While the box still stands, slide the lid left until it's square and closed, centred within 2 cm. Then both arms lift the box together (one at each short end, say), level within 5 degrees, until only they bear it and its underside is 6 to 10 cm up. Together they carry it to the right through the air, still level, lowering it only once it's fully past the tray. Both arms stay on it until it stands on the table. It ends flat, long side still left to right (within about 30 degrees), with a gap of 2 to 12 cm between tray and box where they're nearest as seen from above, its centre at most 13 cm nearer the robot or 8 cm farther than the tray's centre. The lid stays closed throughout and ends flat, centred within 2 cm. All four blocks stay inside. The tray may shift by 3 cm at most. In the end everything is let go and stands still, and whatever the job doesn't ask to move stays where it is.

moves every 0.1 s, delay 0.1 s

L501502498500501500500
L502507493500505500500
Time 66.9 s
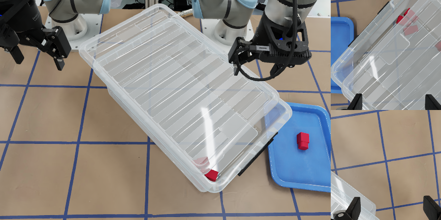C560 R438609338497600493401498514087 L563619343503600497400503508087

L504516486501512500500
L507526477501519500500
L510535470502526501500
L512544464502531501500
L514550461502535501500
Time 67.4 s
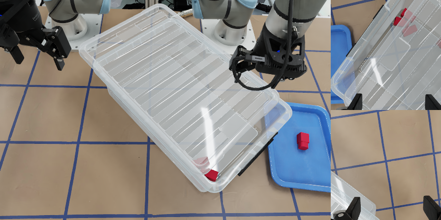C560 R438609338497600493401498514087 L565626337503600498403503525087

L516555460502538501500
L516557461502539501500
L516556463502537501500
L515552468502534501500
L513544474502529501500
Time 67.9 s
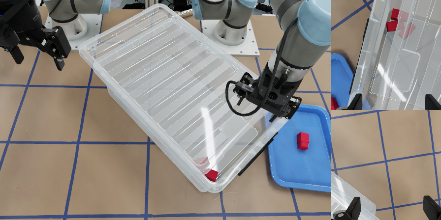C560 R438609338497600493401498514087 L569641327501600499418501557087

L510534481501522501500
L507522488501514501500
L504513493500508501500
L502507496500504501500
L501504498
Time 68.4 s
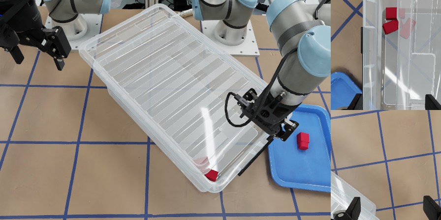C560 R438609338497600493401498514087 L572650321500600500432500574087

L500502499
hold
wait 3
R501503505500500499500 L500504500
R503507510501501497500 L500508500
R503508511501501497500 L500509499
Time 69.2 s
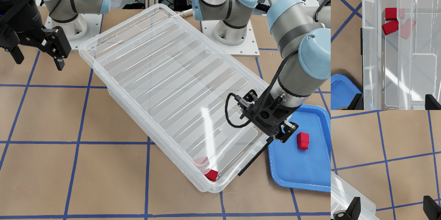C560 R439610338497600494401498514087 L572651321500600500433500574087

R504509514501501495500 L500512499
R504510515501501495500 L499513499
R503509514501501495500 L499512499
R504510515501501494500 L500513499
R504510516501502493500 L500514498
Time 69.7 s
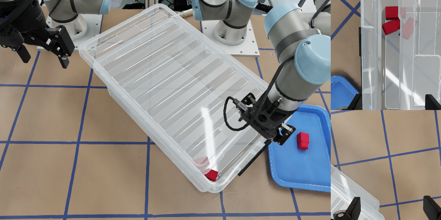C560 R440613342502600495401503515087 L572655321500600500433500574087

R504509514501502494500 L500512498
R504510515501502493500 L502510496
R504510516501502493500 L505508493
R504509515501501494500 L505506493
R504510516502501493500 L508504491
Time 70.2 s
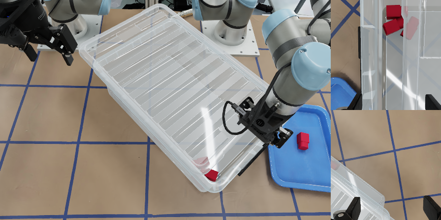C560 R441616347509600496402510517087 L573658320500600500433499574087

R505511517502502492500 L509501490
R504509514502502493500 L508500491
R504510516502502492500 L509499490
R504510516502502491500 L510499489
R504509515501502492500 L509499490
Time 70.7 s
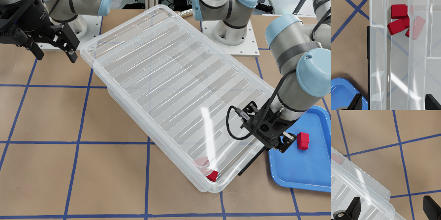C560 R442619351516599498403516518087 L575659317499600500433500574087

R504510516502502491500 L510499490
R505511517502502490500 L511499489
R504509514502502491500 L509499491
R505510515502502491500 L510499490
R505511516502502490500 L510499489
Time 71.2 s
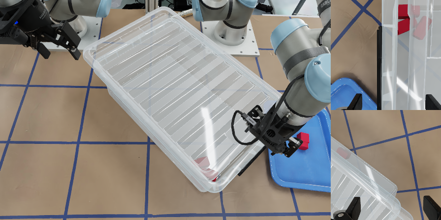C560 R444623356526596500406526521087 L578659314499600500433500574088

R504509514502502491500 L509499490
R504510516502502490500 L510499490
R505510517502503490500 L511499489
R504509515502502491500 L509499491
R505510516502502490500 L510499490
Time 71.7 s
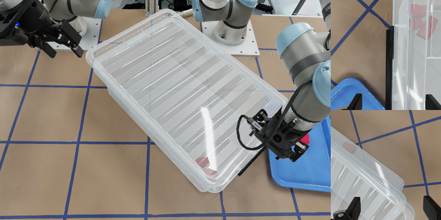C560 R445626361536593501409535524087 L581659311499600500433500574088

R505511516502502490500 L510499489
R504509514502502491500 L509499490
R504510515502503490500 L510498490
R505511516502503489500 L510497490
R504509515502502490500 L509497491
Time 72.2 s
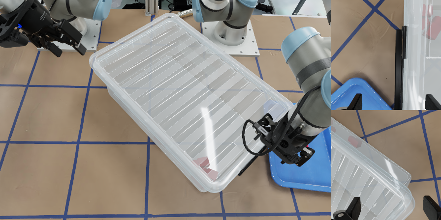C560 R447629365545589502414543527087 L584659308499600500433500574088

R505510516502502490500 L510496496502500501500
R505510517503502489500 L511495500504500503500
R504509514502502491500 L510495502504500503500
R505510515503503490500 L510494505506500505500
R505511516502503489500 L510494507508500507500
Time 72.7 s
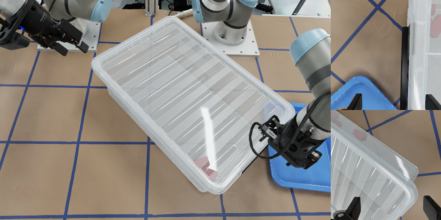C560 R448632370554584504419550530087 L587658307498600502433497574088

R504509514502503490500 L509494507507500506500
R504510516502502490500 L509495509509500508500
R505510516502502489500 L509495510510500509500
R504509514502502491500 L508496509509500508500
R505510515502502490500 L508496510510500509500
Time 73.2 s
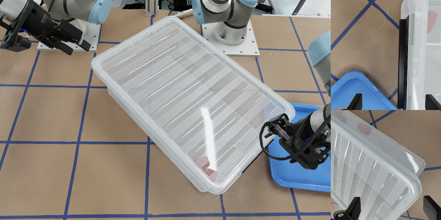C560 R450635375563577504426559533087 L590656310489599512434484573088

R505511516502503490500 L509497511511500510500
R504509514502502491500 L508497510510500509500
R504510516502502491500 L508498511511500510500
R505510516502502490500 L508499512512500511500
R504509514502502491500 L507499510511500510500
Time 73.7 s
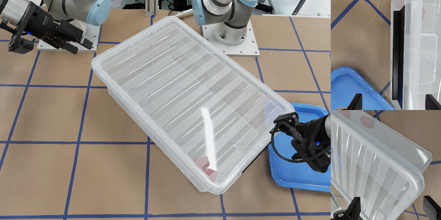C560 R451639379571570504433565536087 L592656313480595523436469571088

R505510515502502491500 L508499511512500511500
R505511516502503491500 L508499512512500512500
R504510514502502492500 L507499511511500510500
R505511515502502492500 L507499512512500511500
R505511515502502491500 L508500512513500511500
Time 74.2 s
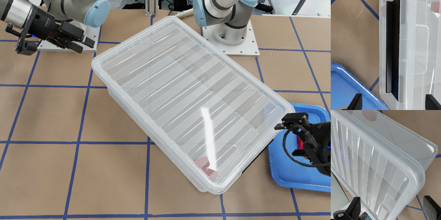C560 R452641383577564504440569539087 L594656316470589533440455566088

R504510513502502492500 L507500511511500510500
R505511514502502492500 L507500512511500510500
R505512515502502492500 L507500512512500511500
R505510513501502493500 L506500511510500510500
R505511514501502493500 L507500512511500510500
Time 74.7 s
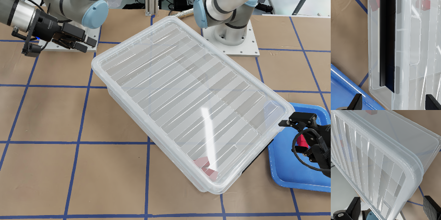C560 R454645388582557504447574542087 L596656320460580545447440559088

R506512514501502493500 L507500513511500510500
R505511512501502494500 L506500511510500508500
R506512513502502494500 L506501512510500508500
R507513513502502493500 L506502513509500509500
R506512511501501494500 L505502511508500507500
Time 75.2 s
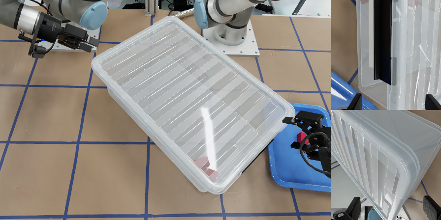C560 R456649392586551503453576544087 L598657324453570553453429552088

R507513511501501495500 L504502512507500507500
R507513510501501495500 L504502512507500506500
R507513510501501495500 L503503511506500506500
R507513508501501497500 L502503511505500504500
R507513507 L501504510503500503500
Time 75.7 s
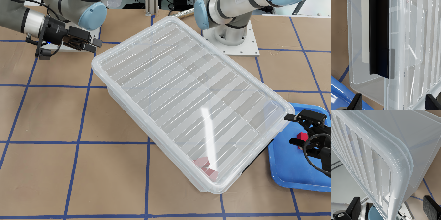C560 R458653395589546503458578546087 L599658327448563558458422547088

R507513505 L501504510
R507512504 L500504509
R507511502500500500488 L499504508500500500488
R507510500500500500488 L499502507500500500488
R506509499500500500488 L498502506500500500488
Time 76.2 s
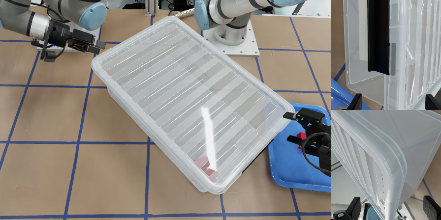C560 R460656396589545502459579546087 L599659330447561559459421545088

R506508498 L498502506
R505507498 L498502505500500500494
R505506498 L498501504
R504505498 L498501503
R504504498500500499488 L498500503500500499488
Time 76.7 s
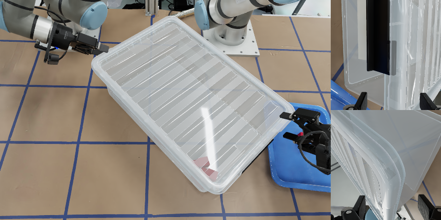C560 R461658396589545502459579546075 L599661331447561559459421545075

R503504498500500499488 L498500503499500499488
R503504498500500500488 L498500503499500499488
R503503498 L498500502
R503503498 L498500502500500500494
R503503498 L498500502
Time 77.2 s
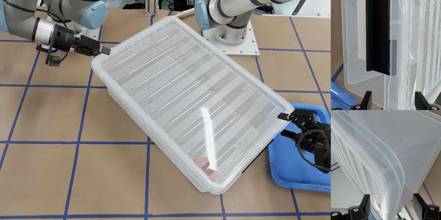C560 R462659395589545502459579546063 L599661332447561559459421545064

R503503498 L498500502
R503503497 L498500502
R503503497 L498500502
R503503497 L498500502
R503503498 L498499502
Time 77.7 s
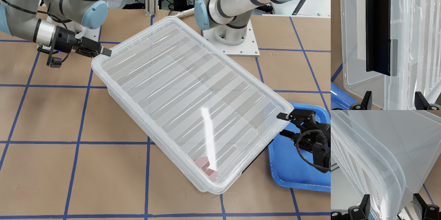C560 R463660394589545502459579546063 L598662333447561559459421545063

R502502498 L498499502
R502502498 L497499502
R502502498 L498499501
R502501499 L498499501
hold
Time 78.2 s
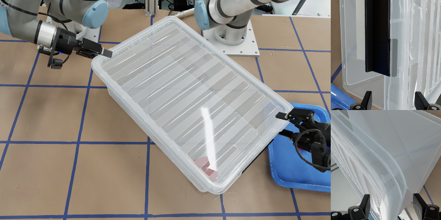C560 R463661394589545502459579546063 L598662333447561559459421545063

hold
hold
hold
hold
hold
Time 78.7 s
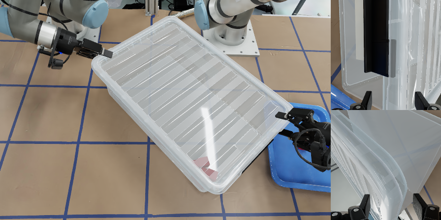C560 R464661394589545502459579546063 L597662333447561559459421545063

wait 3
R499499499500500500480 L500500499500500500480
R499499497500499500480 L500499499500500500480
R499499497500499500460 L500499499500500500460
R499499497500499500460 L500499499500500500460
R499499498500500500460 L500499499500500500460
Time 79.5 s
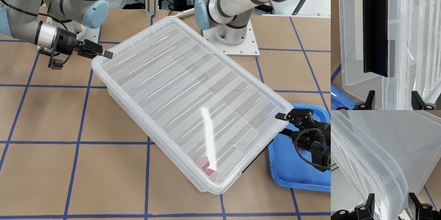C560 R464661393589545503459579546043 L597662333447561559459421545043

R499499499500500500460 L500500499500500500460
R499499499500500500466 L500500500500500500465
R499499499500500500466 L500500500500500500467
R499499499500500500466 L500500500500500500467
L500500500500500500468
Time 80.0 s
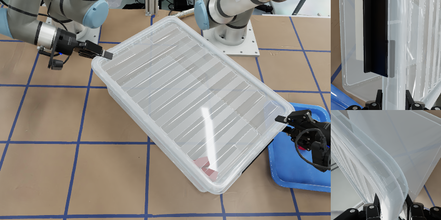C560 R463661393589545503459578546033 L597661333447561559459421545032

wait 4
R500497500 L500497500
R500493500 L500493500
R500487501 L501487500
R500482501 L501482500
R500479501 L501477500
R500477501 L500475500
R500479500 L500476500
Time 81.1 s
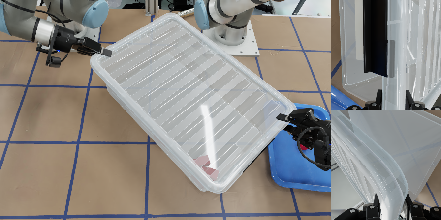C560 R463656393589545503459579546033 L597657333447561559459421545032

R500478500 L500476500
R500478500 L500476500
R501477501 L501475500
R501476501 L501474500
R501475501 L501473500
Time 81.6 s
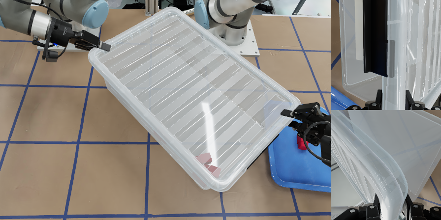C560 R463650393589545503459579546033 L597651333447561559459421545032

R501475501 L500473500
R500475501 L500473500
R500480501 L500478500
R500486501 L500484500
R500492501 L500490500
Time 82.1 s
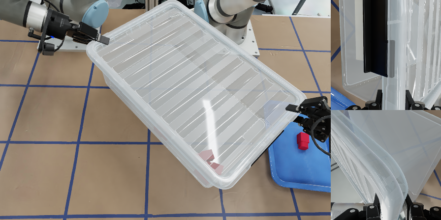C560 R463642393589545503459579546033 L597644333447561559459421545032

R500496500 L501494500
L501496500
L501497500
hold
hold
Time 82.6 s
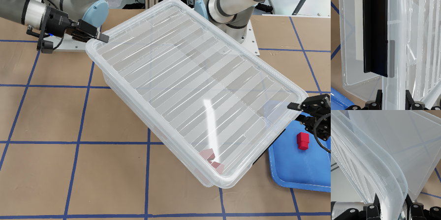C560 R463641393589545503459579546033 L597642333447561559459421545032

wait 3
R499501499 L500501501
R498501497500499500490 L500501502500499500490
R495501494500497500490 L499501504500498500490
R493501490500496500490 L499501506500497500490
R490501487500495500490 L499501507500495500490
R488501484500495500490 L498501509500494500490
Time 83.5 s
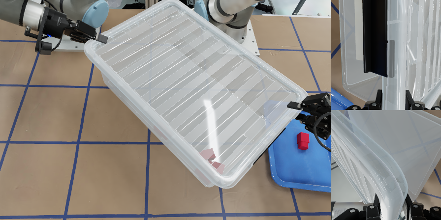C560 R462641391589545505458579545033 L597642334446561558458421545032

R489502486500495500490 L498501508500495500490
R489502485500495500490 L498501508500495500490
R489502484500494500490 L498501509500495500490
R490502486500495500490 L498501508500495500490
R489502485500495500490 L498501509500495500490
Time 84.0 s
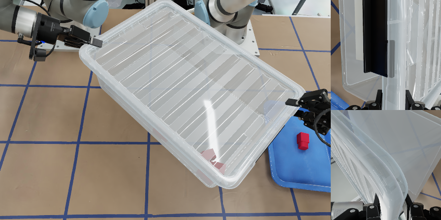C560 R458641386589545509455579543033 L596642336443561555456421542032

R489502484500495500490 L497501509500494500490
R490501486500495500490 L498501508500495500490
R490501484500495500490 L497501508500495500490
R489501483500494500490 L497502509500495500490
R491501486500495500490 L498502508500495500490
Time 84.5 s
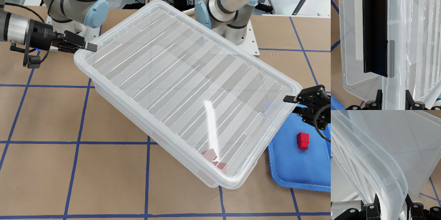C560 R455641381588545514453579540033 L595642339440561552454421540032

R490502485500495500490 L497502509500495500490
R490502484500494500490 L497501509500494500490
R491502486500495500490 L497501508500495500490
R491502484500495500490 L497501509500495500490
R490502483500494500490 L497501509500495500490
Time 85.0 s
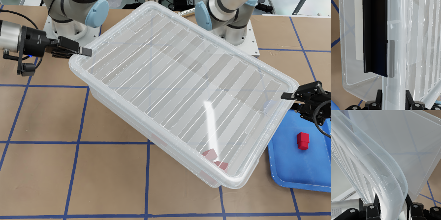C560 R452641377587545518451579538033 L594642341438561549452421538032

R492502485500495500490 L497502508500495500490
R491502484500495500490 L496502509500495500490
R490502484500494500490 L496502510500494500490
R492501486500495500490 L497501508500495500490
R491501484500495500490 L496501509500495500490
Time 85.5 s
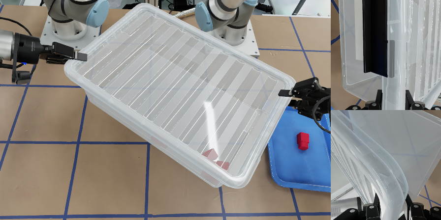C560 R449641372586545523449579535034 L593642344435561545450421535032

R491501483501494500490 L496501509500494500490
R492502485501495500490 L496501508500495500490
R492502484501495500490 L496502509500495500490
R491502483500495500490 L495502510500495500490
R492502486500495500490 L496502508500495500490
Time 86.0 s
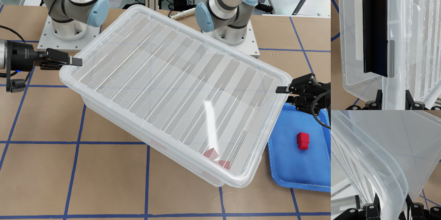C560 R446641367585545527448579533034 L591642346433561542448421532032

R492502484500495500490 L495501509500495500490
R491502483500494500490 L495501510500494500490
R493502485500495500490 L496501508500495500490
R492502484500495500490 L495501509500495500490
R492502483500494500490 L494502510500495500490
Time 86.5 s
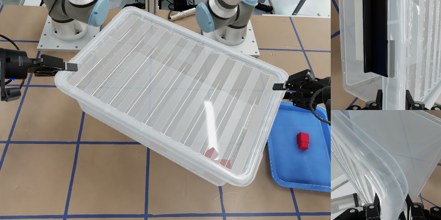C560 R443641362583545532446579530034 L590642349431561538447421530032

R493502486500495500490 L495502508500495500490
R493502484500495500490 L495502509500495500490
R492502483500494500490 L494502510500494500490
R494502486500495500490 L495502509500495500490
R493502484500495500490 L494501509500495500490
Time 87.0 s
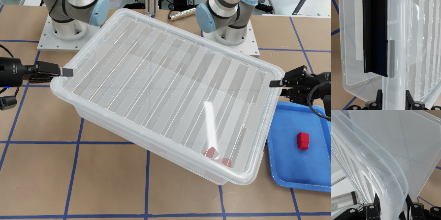C560 R441641357582545536445579527034 L588642352429561535445421527032

R493502483500494500490 L494501510500495499490
R494502485501495500490 L495501508500495499490
R493503484501495500490 L494502509500495500490
R493503483501494500490 L493503510500494500490
R494503486500495500490 L494503508500495500490
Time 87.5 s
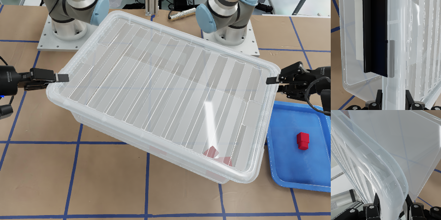C560 R439641352580545540443579524034 L586642354427561531444421524032

R494505484500495500490 L493505509500495500490
R494507483500495500490 L493506509500495500490
R495507486500496500490 L494506508500496500490
R495511486500496500490 L494510508500496500490
R495514487500496500490 L494513508500496500490
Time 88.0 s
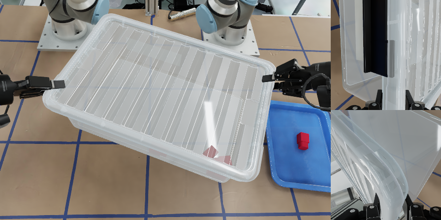C560 R437642347578545544442579521033 L583643357426561527442421521032

R496513490500496500490 L495512506500496500490
R497516492500497500490 L496516505500497500490
R498519494 L498518504
R499518495 L499517503
R499519497 L499518502
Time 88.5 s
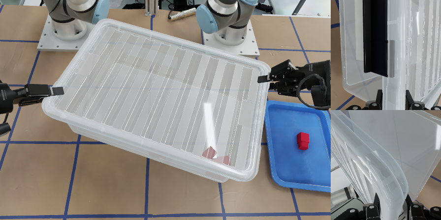C560 R436646345576545546442579520034 L582647358425561525442421519032

R500520498 L500519502
R500520500 L500519501
R500520500 L501519501
R500519501 L501518500
R500518501 L501517500
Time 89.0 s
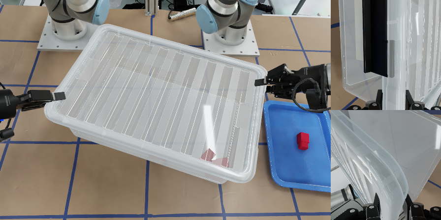C560 R436651344576545546442579519034 L582652359425561525442421520032

R500517501 L501516500
R500514501 L501513500
R500513501 L501513501
R500512501 L501512501
R500511501 L501511501
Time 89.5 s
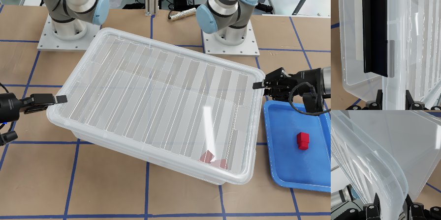C560 R436655344576545546442579519034 L582655359425561525442421519032

R500511501 L501511501
R500510501 L501510500
R500510501 L501510500
R500509501 L501509500
R500509500 L501508500
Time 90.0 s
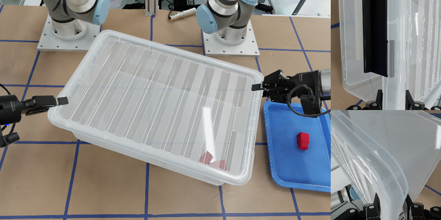C560 R436657344576545546442579519034 L582657359425561525442421519032

R500507500 L501507501
R500507500 L501507501
R500507501 L501506501
R500507501 L501507501
R500507501 L501507501
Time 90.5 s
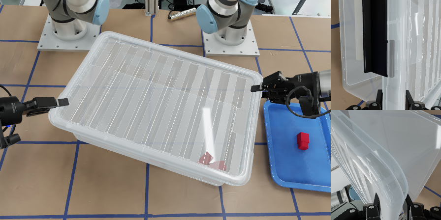C560 R436658344576545546442579519034 L582659359425561525442421519032

R500507501 L501507501
R500507501 L501507501
R500506501 L501506501
R500506501 L501506501
R500506501 L501506501
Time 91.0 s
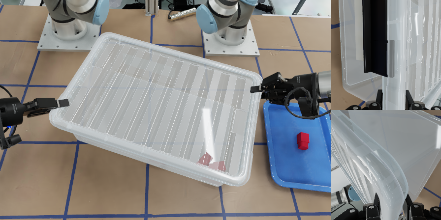C560 R436659344576545546442579519034 L582660359425561525442421519032

R500506501 L501505501
R500506501 L501505501
R500506501 L501505501
R500505501 L501505501
R500505501 L501504501
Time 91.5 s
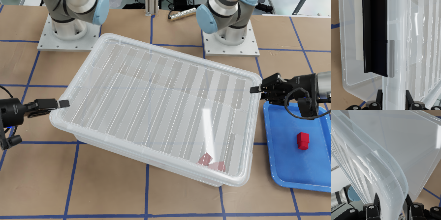C560 R436660344576545546442579519034 L582661359425561525442421519032

R500504501 L501504501
R500503501 L501503501
R500503501 L501503501
R500503501 L501503501
R500503501 L501503500
R500503501 L501503500
R500503501 L501503500
R500503501 L501503500
R500503501 L501502501
R500503501 L501502501
R500503501 L501502501
R500503501 L501502501
R500503501 L501502501
R500503501 L501503501
R500503501 L501503501
R500503501 L501503501
R500503501501499500540 L501503500500499500540
R500503501501499500540 L501502500500499500540
R498501502501499500540 L503501500500499500540
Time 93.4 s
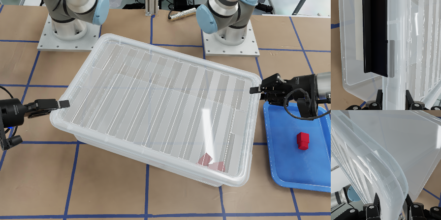C560 R436661344576545547442579519034 L582661359425561525442421519032

R497499502500499500540 L505499499500500500540
R493496503500500500540 L508495498500500500540
R489493504500500500534 L512491497500500500538
R485489505500500500519 L515489496500500500523
R483487506500500500514 L517488496500500500516
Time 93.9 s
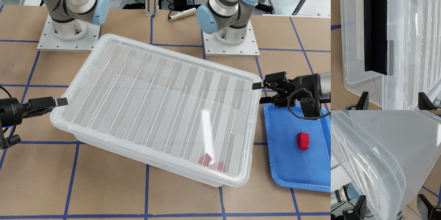C560 R434659345576545547442579519079 L584659358425562524442421519072

R482486506500500500509 L518488495501500500515
R482486506 L518487495501500500507
R482486506 L518487495
R483487506 L518488495
R487490505 L513492497
